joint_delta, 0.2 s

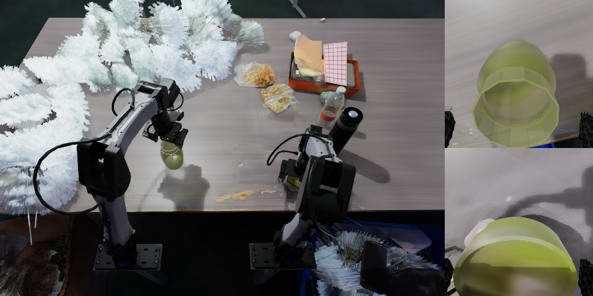R joints -17 93 57 -55 0 -1, 248 -325 34, -3 1 -100, -28 -96 0, 93. L joints -19 110 102 -80 0 -1, 349 132 146, 3 -2 -100, -32 -95 0, 93. Camera -171 -45 912, 54 -1 -84, -1 -100 1

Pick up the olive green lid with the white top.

R502504485537502507501 L499525592407501500501
